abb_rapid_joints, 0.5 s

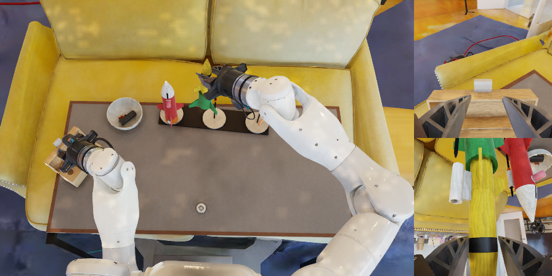R joints -14 -48 14 -93 -97 -38 3, 610 20 529, 59 62 -52, -71 70 2, 30. L joints 91 -89 -98 -113 -34 38 67, 435 448 345, 44 71 -55, 85 -52 1, 36. Camera -14 3 1459, 41 0 -91, 5 -100 2
T_ROB_R: MoveAbsJ [-13.5,-48.0,14.1,-92.5,-96.9,-37.7,3.1], vmax, fine, tool0;
T_ROB_R: g_MoveTo 29.9;
T_ROB_L: MoveAbsJ [90.7,-88.9,-98.4,-112.6,-34.4,38.4,67.5], vmax, fine, tool0;
T_ROB_L: g_MoveTo 35.9;

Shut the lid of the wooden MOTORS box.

T_ROB_R: MoveAbsJ [-13.6,-47.9,14.0,-92.5,-97.2,-37.7,3.1], vmax, fine, tool0;
T_ROB_R: g_MoveTo 0.0;
T_ROB_L: MoveAbsJ [86.3,-89.8,-99.7,-107.6,-33.7,38.3,70.2], vmax, fine, tool0;
T_ROB_L: g_MoveTo 36.7;
